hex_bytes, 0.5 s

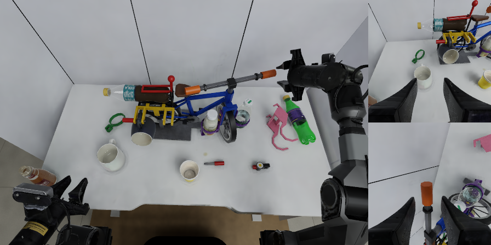R 304 511 460, -18 71 68, 17 71 -69, 40. L -295 558 134, 13 49 86, 99 -1 -14, 40. Camera 850, -1 87 49, 100 1 0

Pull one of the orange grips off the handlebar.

8078057FD8008008009C08008008008008008009A1
